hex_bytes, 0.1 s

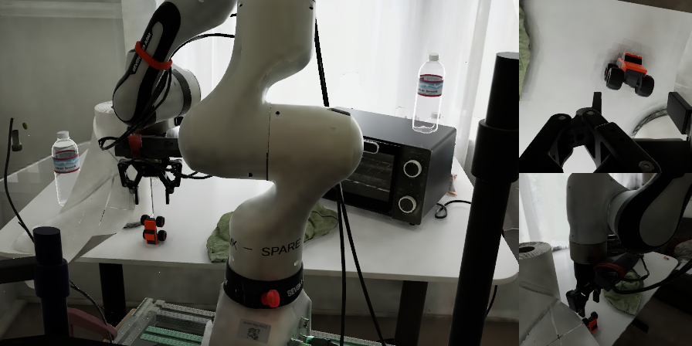R -241 573 1228, -2 100 3, -100 -1 -5, 64. Camera 679, 0 38 92, 100 0 0

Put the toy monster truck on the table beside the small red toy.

80C7FD7FA7EC7D971F453
